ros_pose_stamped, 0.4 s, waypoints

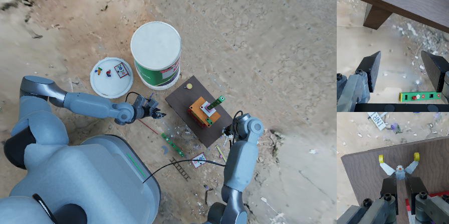R 556 -175 198, 0 4 -100, -99 12 0, 12. L 341 141 154, 52 -29 -80, 15 -89 43, 52. Camera 274 3 1205, 9 11 -99, 77 -64 0
right_pose: {position: {x: 0.5555, y: -0.1749, z: 0.1983}, orientation: {x: -0.665, y: 0.747, z: 0.015, w: 0.015}}
right_gripper: {position: 0.0115}
left_pose: {position: {x: 0.3414, y: 0.1413, z: 0.1540}, orientation: {x: 0.939, y: 0.131, z: 0.252, w: 0.192}}
left_gripper: {position: 0.0518}

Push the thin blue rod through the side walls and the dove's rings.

right_pose: {position: {x: 0.5563, y: -0.1758, z: 0.2060}, orientation: {x: -0.666, y: 0.746, z: 0.013, w: 0.015}}
right_gripper: {position: 0.0000}
left_pose: {position: {x: 0.2685, y: 0.2094, z: 0.1010}, orientation: {x: 0.971, y: 0.156, z: 0.169, w: 0.062}}
left_gripper: {position: 0.0513}
